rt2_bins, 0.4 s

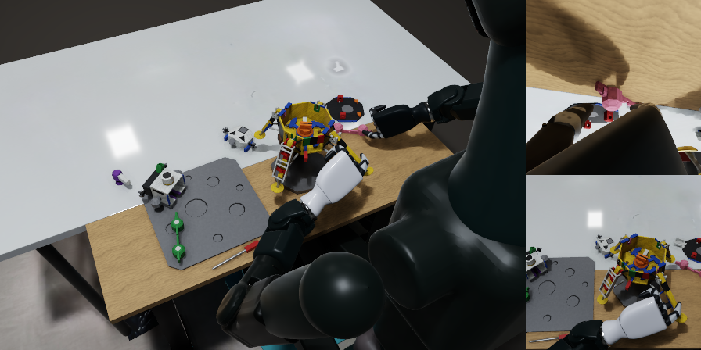R 499 -277 40, 62 18 -76, -27 96 0, 42, tips -28 49 215, -21 106 209, -28 67 143, -46 80 131, -69 89 130. L 355 -119 138, 45 -87 -20, -37 -39 84, 22, tips 8 72 218, 2 115 213, 16 73 153, 34 84 140, 58 94 142. Camera -140 383 901, 56 -28 -78, -45 -89 0

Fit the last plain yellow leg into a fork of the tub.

0 128 128 128 128 128 128 129 128 128 128 128 128 128 128 128 128 128 128 128 128 128 128 134 132 119 151 88 125 177 128 128 128 128 128 128 128 128 128 128 128 128 128 128 128
